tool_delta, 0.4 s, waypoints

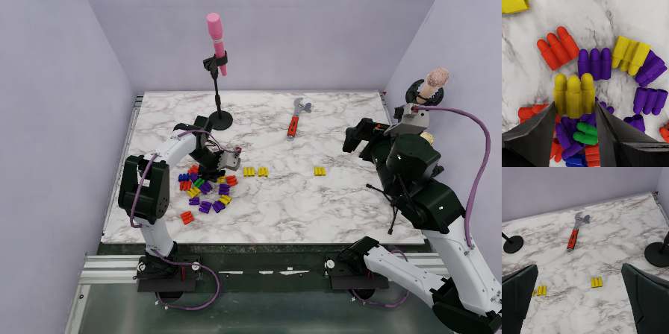R 291 544 420, 3 15 99, 98 18 -6, 87. L -121 878 479, 49 87 -9, -16 0 -99, 38. Camera 947, 0 86 51, 100 0 0

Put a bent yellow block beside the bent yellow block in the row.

R500500500500500500500 L546480527514487456484
